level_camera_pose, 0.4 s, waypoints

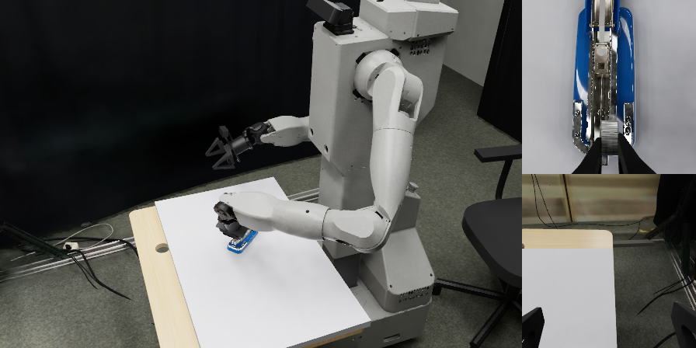R -184 1159 1786, -87 35 -34, -36 -1 93, 89. L -77 1254 1460, 13 91 38, 87 8 -49, 11. Camera 1311, 0 56 83, 100 0 0
R454790696413535466464499593089 L481813615513591538587508451011

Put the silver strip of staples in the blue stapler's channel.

L479814616518592535588501452000
